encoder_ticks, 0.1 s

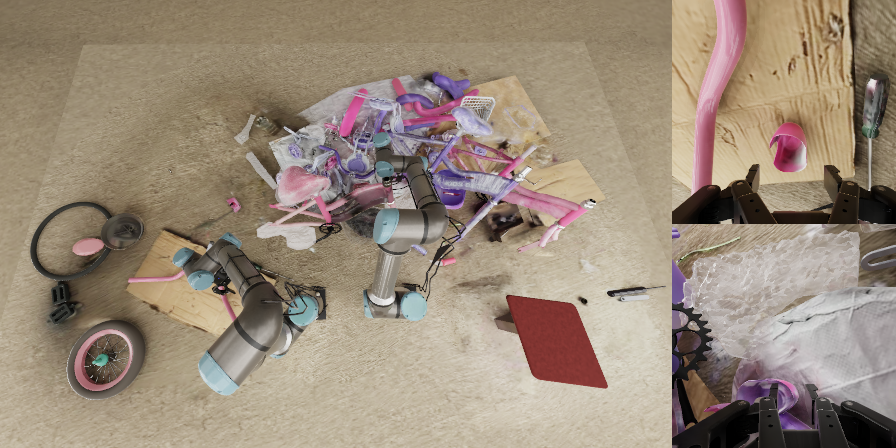R joints 86 -51 82 -113 -116 -2, 665 -256 52, -16 -42 -89, -4 91 -42, 32. L joints 138 -83 119 -93 -90 179, 103 546 84, -36 -41 -84, 76 -66 -1, 69. Camera 94 113 1248, 25 -3 -97, -3 -100 2
3025,1462,2985,767,732,2025,32,3620,1103,3407,985,1024,4088,69

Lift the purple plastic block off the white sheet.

3024,1465,2990,760,732,2023,32,3620,1103,3407,985,1024,4088,69
